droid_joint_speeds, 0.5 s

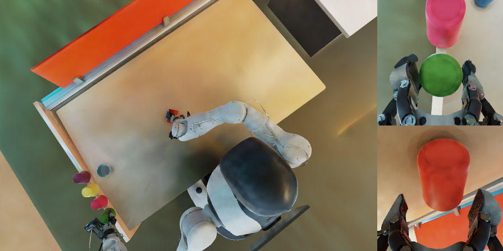R joints -9 -97 -31 -59 -62 -32 56, 499 31 55, 55 -11 -83, 65 68 34, 100. L joints 136 -41 -132 -78 32 -33 -20, 246 687 136, 70 6 -71, 8 -100 0, 65. Camera 252 102 1454, 10 -7 -99, -60 -80 0

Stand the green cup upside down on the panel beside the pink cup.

[-0.08, -0.07, -0.07, 0.31, -0.11, -0.05, -0.25, 0.50, -0.01, 0.00, 0.02, 0.02, 0.01, 0.00, 0.02, 0.24]
